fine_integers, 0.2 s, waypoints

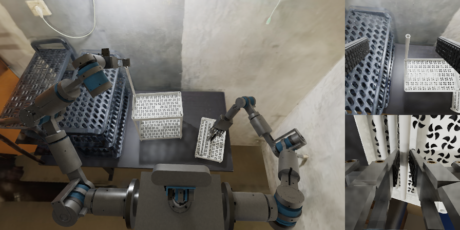R 469 -205 66, -21 35 -92, -18 -93 -31, 14. L 536 288 676, 70 7 -71, 10 -100 0, 92. Camera -105 6 1318, 52 3 -86, 3 -100 -2
46871,-20466,6647,-27750,2081,3381,1369,53626,28810,67617,-28694,-1382,-11704,9155

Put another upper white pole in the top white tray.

46865,-20458,6251,-27785,2020,3353,0,53637,28807,67625,-28692,-1382,-11710,9338
